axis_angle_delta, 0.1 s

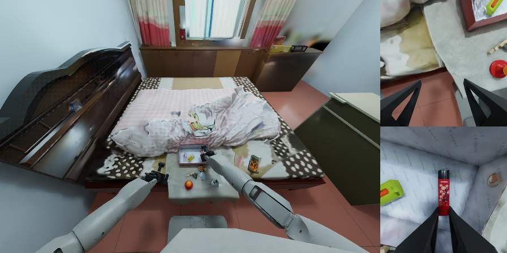R 608 -71 36, 40 12 -91, 29 -96 0, 20. L 417 285 106, 36 -10 -93, -26 -97 0, 88. Base. Camera 160 58 991, 66 0 -75, 0 -100 -1

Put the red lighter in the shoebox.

right position: 0.2 0.2 0.0; rotation: 0.52 -0.84 0.17 0.5; gripper: 1.5
left position: 0.0 0.0 0.0; rotation: 0.77 -0.11 -0.63 0.1; gripper: 9.0
base: 0.0 0.0 0.0
